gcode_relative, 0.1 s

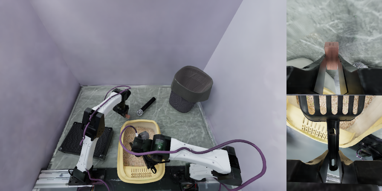R 45 -60 179, 7 12 -99, 44 -89 -8, 22. L 400 112 54, 3 14 -99, 90 -43 -3, 25. Camera -50 -2 858, 63 -4 -78, -3 -100 3

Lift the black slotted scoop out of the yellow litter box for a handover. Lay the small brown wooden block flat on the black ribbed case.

T1 G91 G1 X3.1 Y0.2 Z12.4 A2.3 B0.1 C-1.2 S0.0
T2 G91 G1 X-5.7 Y3.2 Z13.7 A-0.2 B-0.9 C-2.8 S0.0
